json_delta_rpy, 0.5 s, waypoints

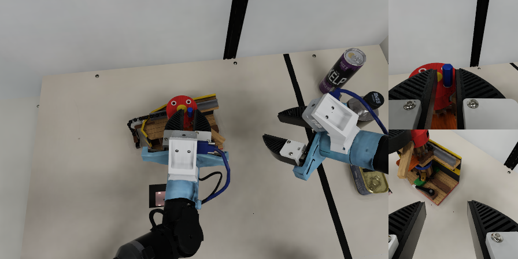R 315 -231 201, 55 56 -62, 73 -69 2, 50. L 364 -54 199, 97 -17 -17, -17 -98 -1, 20. Camera 121 -39 710, 38 -4 -92, -11 -99 0

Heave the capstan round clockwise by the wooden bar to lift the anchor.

{"right": {"position": {"x": -0.1, "y": -0.6, "z": -0.3}, "rotation": {"roll": -0.1, "pitch": -0.3, "yaw": 0.1}}, "left": {"position": {"x": -32.7, "y": -1.5, "z": 14.4}, "rotation": {"roll": -1.1, "pitch": -1.9, "yaw": -17.3}, "grip": 0.17}}
